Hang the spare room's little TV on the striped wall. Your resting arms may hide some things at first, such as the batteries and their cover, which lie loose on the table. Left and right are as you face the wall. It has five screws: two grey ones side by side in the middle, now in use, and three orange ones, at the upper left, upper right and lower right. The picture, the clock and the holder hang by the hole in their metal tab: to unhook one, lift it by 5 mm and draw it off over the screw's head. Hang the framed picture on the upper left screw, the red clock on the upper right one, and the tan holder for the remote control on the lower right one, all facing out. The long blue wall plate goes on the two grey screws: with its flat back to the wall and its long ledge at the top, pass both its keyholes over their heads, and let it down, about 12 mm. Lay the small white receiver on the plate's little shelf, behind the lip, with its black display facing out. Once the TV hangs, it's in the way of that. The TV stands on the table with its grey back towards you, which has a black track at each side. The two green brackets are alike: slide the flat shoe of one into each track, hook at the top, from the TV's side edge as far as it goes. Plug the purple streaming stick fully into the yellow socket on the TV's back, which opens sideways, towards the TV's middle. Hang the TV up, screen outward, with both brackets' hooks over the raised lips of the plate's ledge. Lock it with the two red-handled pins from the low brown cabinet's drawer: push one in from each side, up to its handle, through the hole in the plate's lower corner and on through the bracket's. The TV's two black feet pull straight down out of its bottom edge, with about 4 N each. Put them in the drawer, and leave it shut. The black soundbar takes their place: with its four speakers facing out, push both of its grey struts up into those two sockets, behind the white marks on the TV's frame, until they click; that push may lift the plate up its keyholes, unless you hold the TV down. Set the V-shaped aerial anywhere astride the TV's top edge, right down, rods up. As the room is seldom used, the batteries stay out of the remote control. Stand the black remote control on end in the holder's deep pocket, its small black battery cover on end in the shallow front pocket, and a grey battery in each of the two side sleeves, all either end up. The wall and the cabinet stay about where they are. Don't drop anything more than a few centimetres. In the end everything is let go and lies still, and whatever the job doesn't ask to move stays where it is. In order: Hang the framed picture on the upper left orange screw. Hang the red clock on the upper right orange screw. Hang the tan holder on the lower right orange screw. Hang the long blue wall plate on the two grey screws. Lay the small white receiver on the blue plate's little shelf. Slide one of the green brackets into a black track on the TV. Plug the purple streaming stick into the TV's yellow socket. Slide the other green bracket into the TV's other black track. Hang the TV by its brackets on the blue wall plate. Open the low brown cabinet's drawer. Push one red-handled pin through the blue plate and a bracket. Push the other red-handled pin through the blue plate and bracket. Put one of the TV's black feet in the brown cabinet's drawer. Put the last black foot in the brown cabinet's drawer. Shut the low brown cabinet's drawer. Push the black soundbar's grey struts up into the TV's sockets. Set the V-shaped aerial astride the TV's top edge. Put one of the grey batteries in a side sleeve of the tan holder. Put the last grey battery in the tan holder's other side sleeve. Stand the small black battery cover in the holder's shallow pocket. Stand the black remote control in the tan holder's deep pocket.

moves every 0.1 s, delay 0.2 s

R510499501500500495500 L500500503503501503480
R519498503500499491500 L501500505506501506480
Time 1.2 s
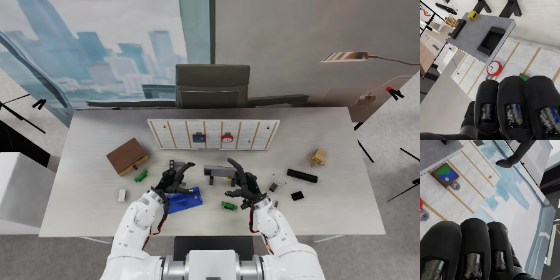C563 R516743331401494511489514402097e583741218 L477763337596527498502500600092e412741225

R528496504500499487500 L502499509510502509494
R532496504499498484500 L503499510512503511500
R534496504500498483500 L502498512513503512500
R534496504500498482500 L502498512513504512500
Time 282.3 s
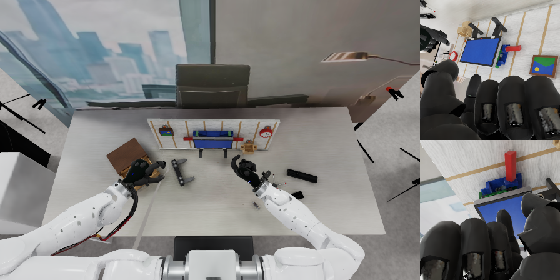C563 R530768361484544589570569478023e606731260 L451739337585552505504485599024e375669251

R462499498502495489500
R461498498501495490500
R462499502501496489500
R461502503502496488500
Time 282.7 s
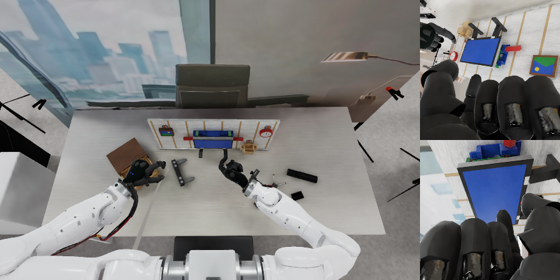C563 R518768361487544589580558483023e604732263 L451739337585552505504485599024e375669251

R464501503502496490500
R466505507501496489500
R467510511502496488500
R470509511502497489500
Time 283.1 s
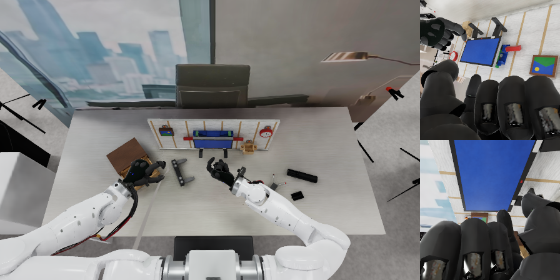C563 R503771362491545589591540489023e597735269 L451739337585552505504485599024e375669251

R474513514501497490500
R478514516501497491500
R482513514501498492500
R485510511501498494500
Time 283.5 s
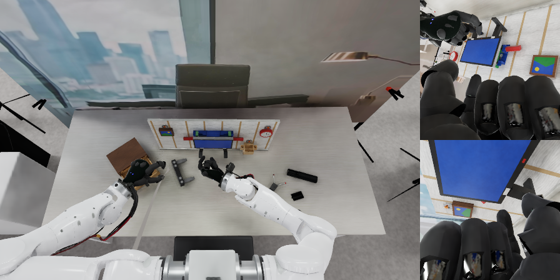C563 R494777368494544590596526493023e590737276 L451739337585552505504485599024e375669251

R489507507501498496500
R493506506500499497500
R494507506500499497500
R495506506
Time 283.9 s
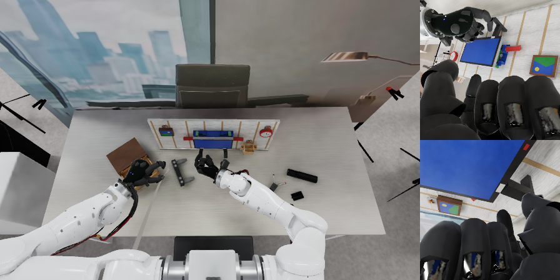C563 R490780371496543590598520495023e585737280 L451739337585552505504485599024e375669251

R495505505500499498500
R495505504500499498500
R496505504500499498500
R496505504500499498500
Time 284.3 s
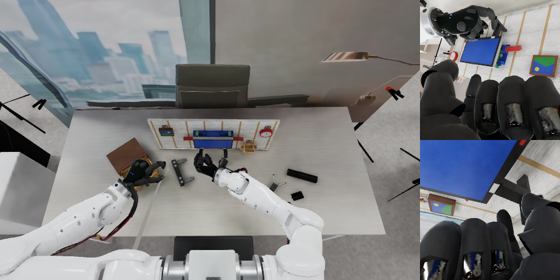C563 R489783374497543590599516496023e582738283 L451739337585552505504485599024e375669251

R496503503
R496501501e499496507
R497500500e501496506
hold
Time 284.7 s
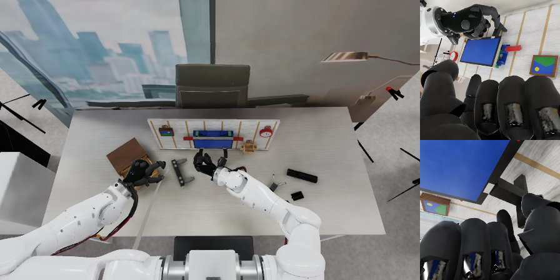C563 R488785375497543590599515496023e580737284 L451739337585552505504485599024e375669251

hold
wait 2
R500500505
R499501509499500501500
R498500510499499502500
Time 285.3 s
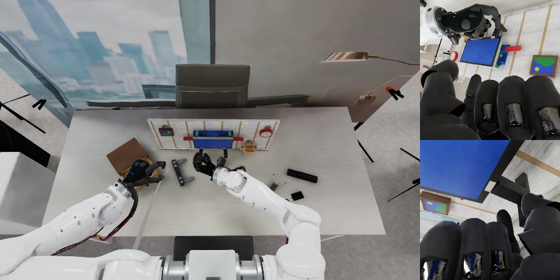C563 R488785376497543590599515496023e580737285 L451739337585552505504485599024e375669251

R498498507
R500498507
R499498507
R499498509
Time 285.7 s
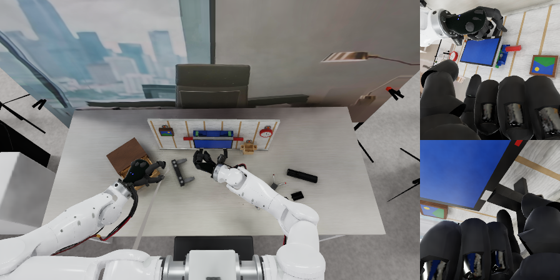C563 R488785378495544590599516497023e578736287 L451739337585552505504485599024e375669251

R499498508
R499498506
R499499503
R499498501
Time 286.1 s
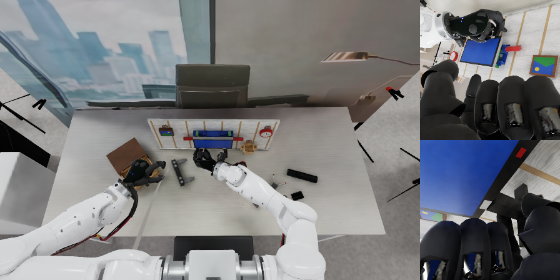C563 R488785381495544590599516497023e577736288 L451739337585552505504485599024e375669251

hold
hold
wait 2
R499500500499500500476
R500500500499500500476
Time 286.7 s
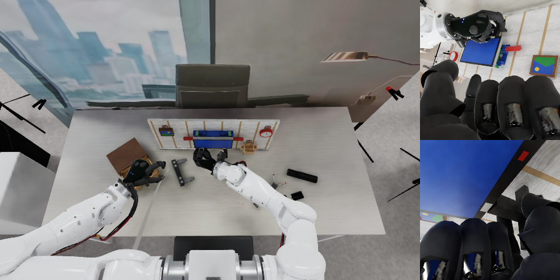C563 R488785382495544590599516497023e577736289 L451739337585552505504485599024e375669251

R500499500500500500487
R500500500500500500487
R500500500500500500487
hold
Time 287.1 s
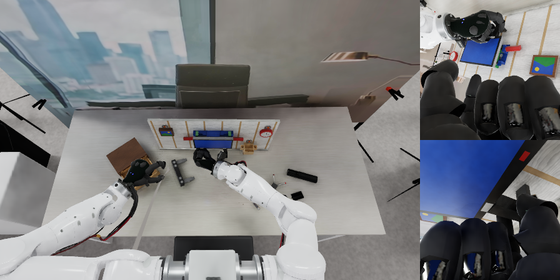C563 R487785382495544589599516497016e577736289 L451739337585552505504485599024e375669251

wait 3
R500502500
R499504500
R499506500
R499507500
R499508499
R498509498
R498510498
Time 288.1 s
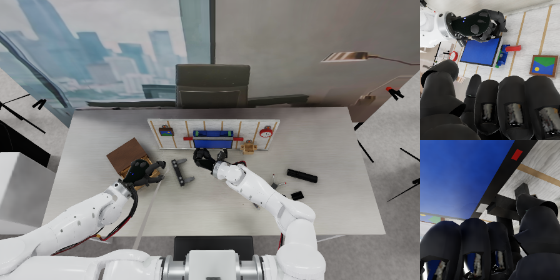C563 R487786382495544590599516497016e575736289 L451739337585552505504485599024e375669251

R499510498
R499510498
R498510498
R498508498
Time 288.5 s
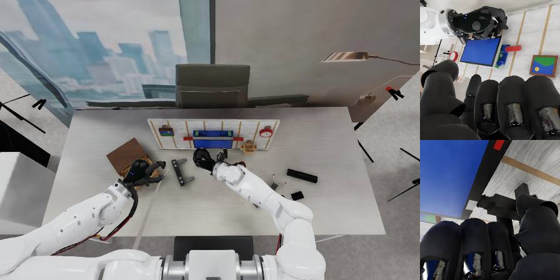C563 R487789382496544590599516497016e574736289 L451739337585552505504485599024e375669251

R499504498
R500503498
R500503498
R500502498
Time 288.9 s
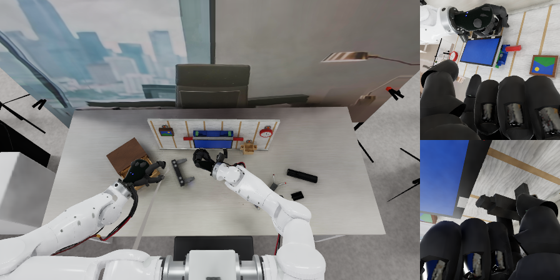C563 R487791382495544590599516497016e573737289 L451739337585552505504485599024e375669251

R500502498
R500502498
hold
hold
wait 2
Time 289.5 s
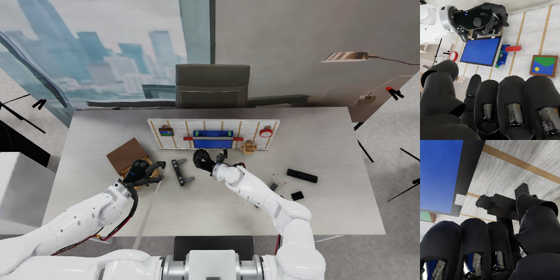C563 R487791382495545589599516497016e574737288 L451739337585552505504485599024e375669251

R501501491504500499490 L500500500500500500492
R503502482508499497490 L500500500500500500492
R505502470510499495490
R506500465513499495490
R504501475508499497490e516495497
R503497477507500498490e516491502 L504500501496499498500
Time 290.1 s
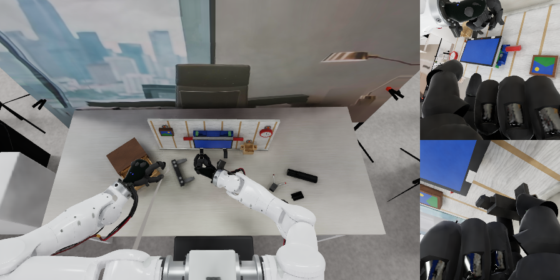C563 R488790372496529596599510501016e578738285 L451739337585552505504485599018e375669251

R502484475513499496490 L508501501492498497500
R500487474511499497490 L509500501493499497500
R500485476509500498490 L511500502492499496500
R499478476510501499490e513489505 L514501503489498494500
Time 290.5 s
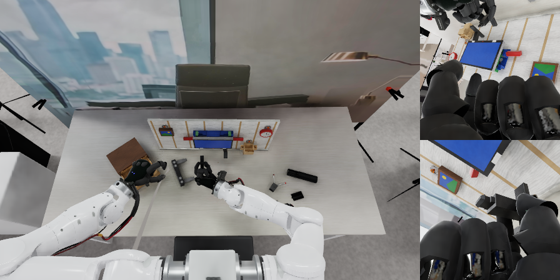C563 R488787362497516599600506502016e585736283 L453740337587550502501493600018e375671251

R498482482507500500490e510487511 L512500502491499496500
R497484489505499499490 L513500503490499495500
R498480492506501500490 L516501504487498494500
R496476487507501501490 L519500504486497493500
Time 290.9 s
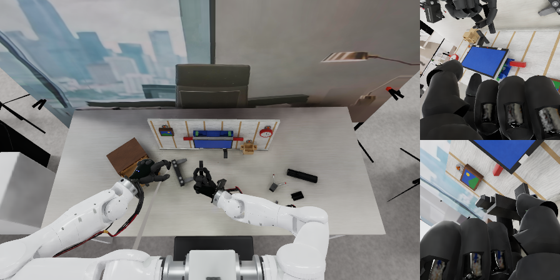C563 R488780354497505600600505502016e588733284 L457742338590544496499510599018e375677250

R496474485507501501490e505487512 L519499504485497493500
R495472482508500500490e504484516 L517499504487498493500
R494469481510500499490 L515497505490498494500
R495471481509500500490 L512498505491497495500
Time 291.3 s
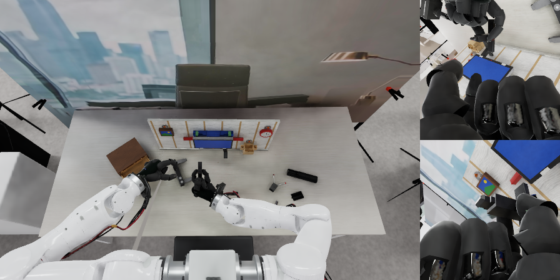C563 R486771349499497600600505501016e590730286 L464743339593535491497530595018e375688248

R496473479509500500490e497483520 L512499504491498495500
R497476480510500499490e494483521 L512501503490498495500
R494478481509499499490 L510500504492498496500
R495483487507499500490 L507500503494499497500
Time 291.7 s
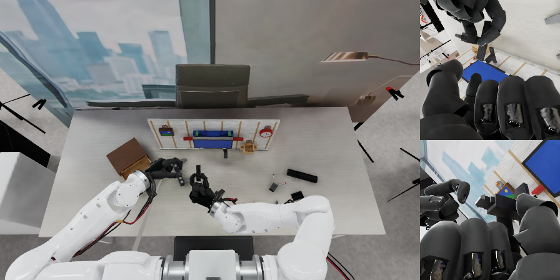C563 R485761340500484599600504501016e590725292 L469744340596527490497544590018e377699247

R497488489505500500490e493491512 L507501502494499497500
R498490490505500499490e492490513 L507501502494499497500
R497490490504499499490 L507501501494499497500
R498492493503500500490 L505501501495499498500
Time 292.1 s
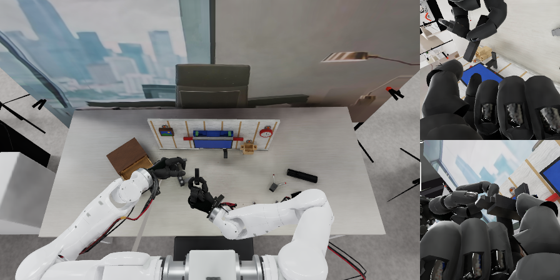C563 R484755334500474597600503501016e588722296 L472744341597521489498554584018e379706249

R499493495503500500490e491492511 L505501501496499498500
R499495495e489489514 L504500501497500498500
R497495497 L505501501496500498500
R498496500 L506502502494499498500
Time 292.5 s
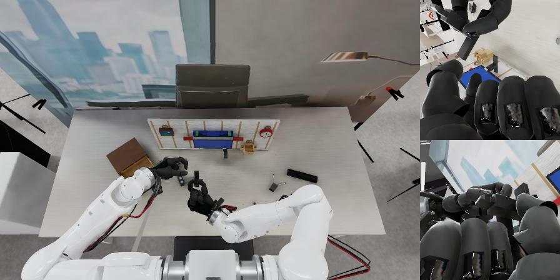C563 R484753332500472596600503501016e586719299 L474744341598518489498559581018e380709250

R500498501e489491511 L506501501494499498500
Re489491511 L504500501
R496496499
R498498501
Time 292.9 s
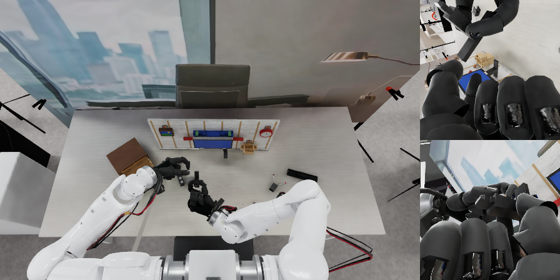C563 R484753331499471596600502502016e584717302 L476745342598515489499565576018e382712252

R500500501
hold
hold
hold
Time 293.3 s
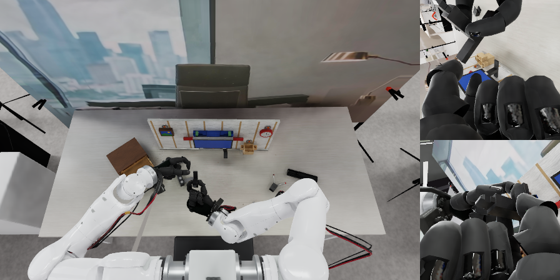C563 R484752331499471596600503502016e583716303 L476745342598514489499565576018e382712252

hold
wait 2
L505501499500501499500
L511503498500502498500
L509502498
